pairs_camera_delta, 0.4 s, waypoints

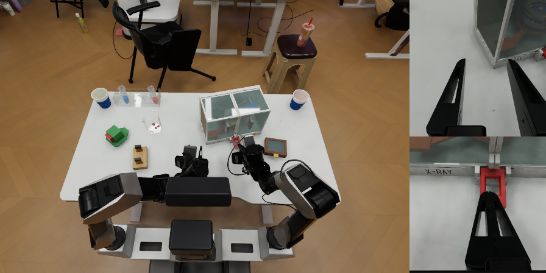R 149 41 927, -23 -49 84, 97 -22 14, 0. L -38 46 830, 12 -69 72, 99 10 -7, 40. Camera 896, 1 -51 -86

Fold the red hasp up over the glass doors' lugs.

R: position x=+4 y=-4 z=+0 rotation rx=+0.8 ry=+1.0 rz=+1.1 | L: position x=-6 y=+0 z=+1 rotation rx=+0.1 ry=-0.5 rz=-0.7 grip=+1
